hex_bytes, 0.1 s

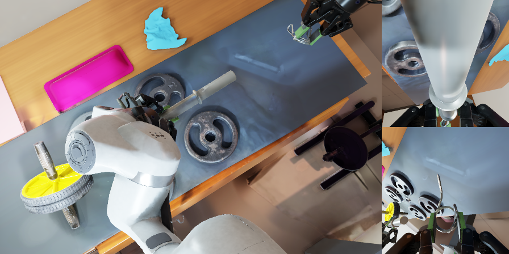R 293 838 463, -50 81 -30, 87 47 -19, 37. L -54 845 252, 34 84 42, -55 -18 82, 28. Camera 1005, 0 97 26, 100 0 0

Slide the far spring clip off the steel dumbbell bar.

8537E88257DE846727FF989A8397A4800800800FFF
